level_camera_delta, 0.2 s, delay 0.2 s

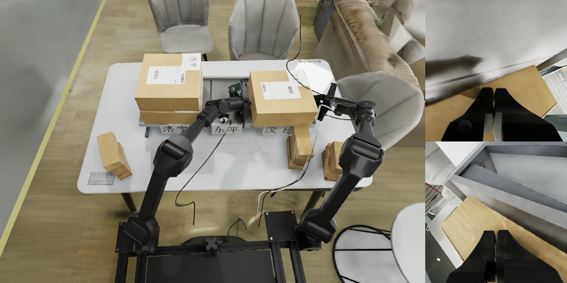R 420 790 662, -58 48 66, -34 59 -73, 0. L 143 802 657, 63 55 55, -36 -42 84, 0. Camera 954, -1 87 50, 100 1 0

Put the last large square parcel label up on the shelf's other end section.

R504496502502502498501 L500493500501499499500
